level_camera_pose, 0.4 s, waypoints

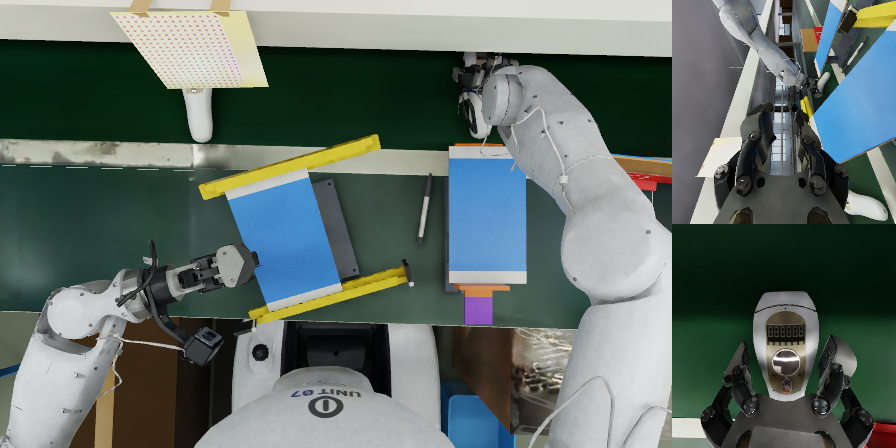R 280 943 327, 1 87 50, 100 0 -2, 99. L -135 701 -36, 96 0 28, 0 100 0, 26. Camera 962, -1 100 3, 100 1 0
R570736332501587550600500498099 L466675241596500528500600500026

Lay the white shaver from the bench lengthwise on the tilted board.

R570737332501587550600500498038 L466675241596500528500600499027
